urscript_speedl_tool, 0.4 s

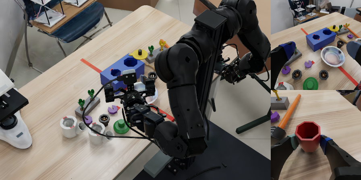R 305 1093 1164, -50 34 80, 85 0 53, 38. L -31 887 844, -19 20 96, 98 -2 20, 100. Camera 1126, 0 74 67, 100 0 0

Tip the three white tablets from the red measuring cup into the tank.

speedl(in_tool([-0.004, 0.001, 0.001, 0.00, 0.00, 0.00]), a=5) # right
rq_move(255) # right
speedl(in_tool([0.000, 0.000, 0.000, 0.00, 0.00, 0.00]), a=5) # left
rq_move(0) # left
